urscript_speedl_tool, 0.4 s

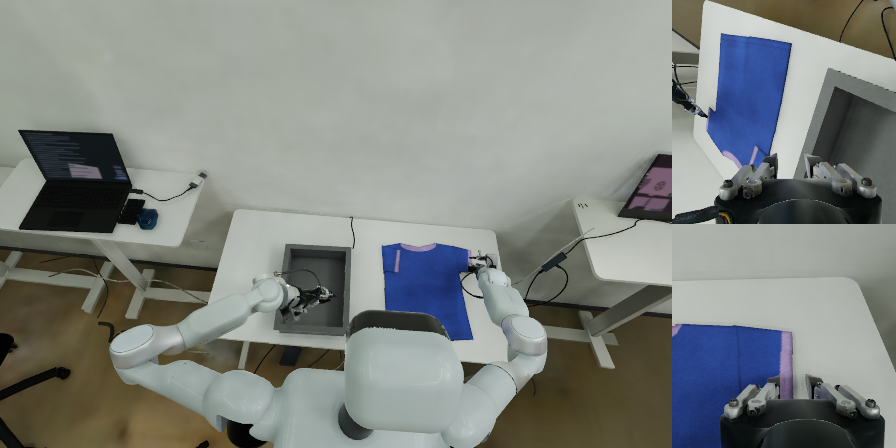R 616 1434 761, 11 74 66, 99 0 -17, 29. L 14 1251 528, 65 71 28, -68 70 -19, 30. Camera 1452, 2 83 56, 100 -2 0

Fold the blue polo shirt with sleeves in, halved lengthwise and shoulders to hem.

speedl(in_tool([-0.002, 0.001, 0.001, 0.00, 0.01, -0.01]), a=5) # right
rq_move(255) # right
speedl(in_tool([0.000, 0.000, 0.000, 0.00, 0.00, 0.00]), a=5) # left
rq_move(169) # left
